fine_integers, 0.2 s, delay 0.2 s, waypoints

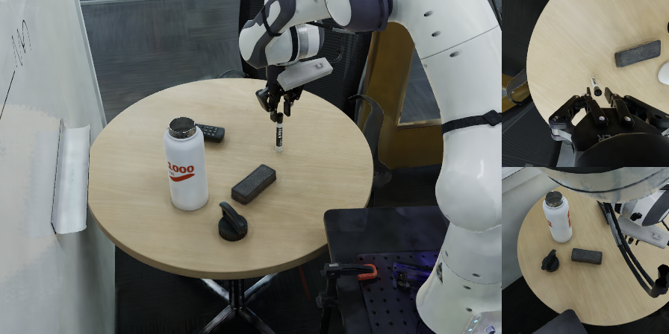R 604 261 119, 0 0 -100, -50 87 0, 38. Camera -588 398 1010, 74 -4 -67, -6 -100 -1
60411,26074,11944,8087,-30325,68,3809

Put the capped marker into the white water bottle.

60334,26047,12062,8262,-30264,190,33
